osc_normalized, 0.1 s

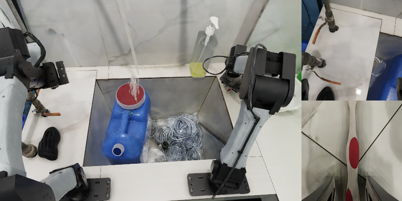R 414 -407 15, 29 -39 -88, -79 -62 1, 35. L 292 309 252, 61 16 -78, 26 -97 1, 98. Camera -117 0 721, 55 -2 -83, -5 -100 0

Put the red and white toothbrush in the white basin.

[0.000, 0.000, 0.000, 0.000, 0.000, 0.000, 0.27, 0.000, 0.000, 0.000, 0.000, 0.000, 0.000, -1.00]
